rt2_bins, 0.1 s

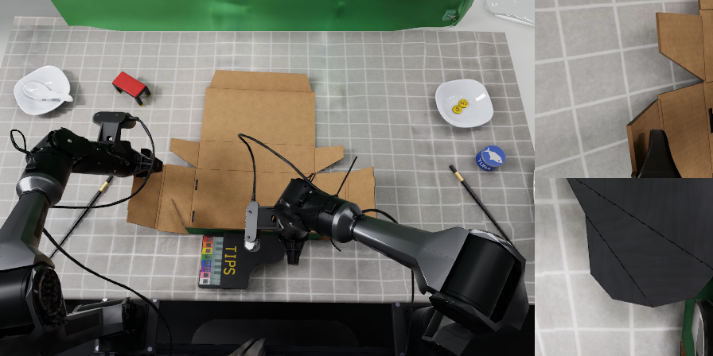R 170 -31 54, 0 0 -100, 100 -3 0, 3. L 302 262 95, 27 -37 -89, -20 -92 32, 34. Camera 2 2 856, 34 2 -94, 2 -100 -2

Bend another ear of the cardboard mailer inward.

0 128 128 128 128 128 128 255 135 130 129 117 129 133 168
